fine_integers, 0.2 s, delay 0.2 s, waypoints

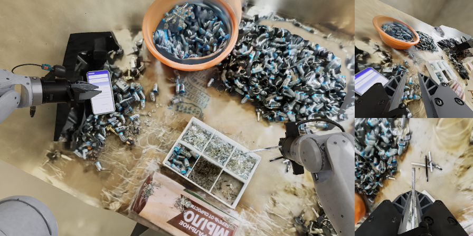R 457 -211 114, 20 15 -97, -79 -56 -24, 5. L 349 348 180, 59 -60 -55, -41 -80 44, 24. Camera 161 -11 953, 27 13 -95, 44 -90 0
45677,-21062,11445,-25930,13329,-1579,524,34917,34812,17970,23213,-2909,9908,2449

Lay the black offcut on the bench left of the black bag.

44484,-9848,14903,-24825,9011,-1797,0,34144,23634,16603,21573,-468,7748,2396
